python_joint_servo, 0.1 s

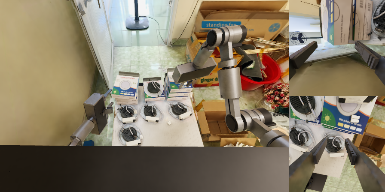R joints 149 -97 -98 -69 5 119 -4, 562 -193 177, 14 4 -99, 30 -95 0, 35. L joints -64 -89 142 -122 58 49 45, 505 175 158, 88 -22 -42, -42 4 -91, 71. Torso joints 466. Base. Head 0 57. Camera 145 -2 740, 54 1 -84, 1 -100 -1
right.servo_j([2.593, -1.693, -1.716, -1.210, 0.087, 2.084, -0.077])
right.gripper.move(0.035)
left.servo_j([-1.120, -1.547, 2.477, -2.128, 1.011, 0.849, 0.784])
left.gripper.move(0.071)
torso.move(0.466)
base.move(0.000, 0.000, 0.000)
head.move(0.000, 0.998)

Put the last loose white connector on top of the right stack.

right.servo_j([2.478, -1.711, -1.768, -1.359, 0.104, 2.118, -0.094])
right.gripper.move(0.036)
left.gripper.move(0.070)
